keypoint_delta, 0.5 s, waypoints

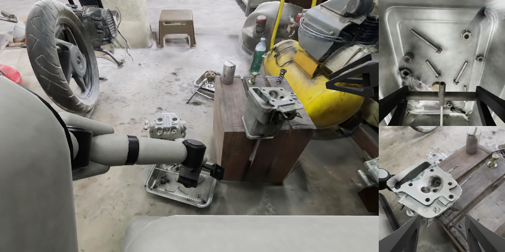R 320 238 357, -71 55 44, 61 15 78, 49. L 0 645 339, -8 100 3, -28 1 -96, 75. Base. Camera 723, 0 73 68, 100 1 0

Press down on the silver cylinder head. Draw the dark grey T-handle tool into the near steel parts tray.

R500500500497499496503501503 L504553491495497508489500486 B500500500
